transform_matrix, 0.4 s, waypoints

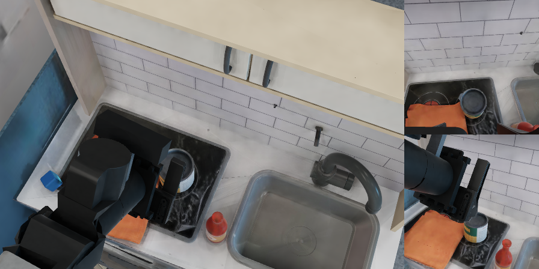R 337 -28 131, 80 -8 -59, -9 -100 0, 74. Camera 116 -203 845, 40 17 -90, 38 -92 0
matrix: 0.589 -0.091 0.803 0.337 -0.050 -0.996 -0.076 -0.028 0.806 0.004 -0.592 0.131; gripper: 0.074

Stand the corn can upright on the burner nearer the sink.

matrix: 0.570 -0.106 0.815 0.339 -0.057 -0.994 -0.090 -0.026 0.820 0.005 -0.573 0.146
